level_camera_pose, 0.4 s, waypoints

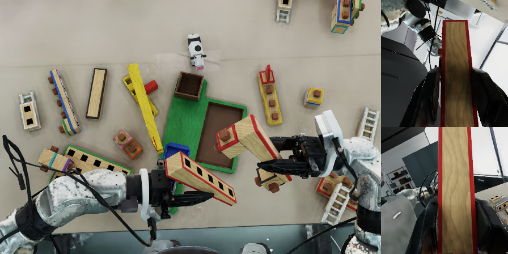R 112 636 155, -97 -24 -4, -13 39 91, 31. L 24 693 118, 98 21 7, -15 39 91, 31. Camera 928, 0 95 31, 100 0 0
R528659289403476496487539591031 L506673280598521507485539591031

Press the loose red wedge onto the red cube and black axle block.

R525658287402478496488535593000 L509672280597521507485536592000
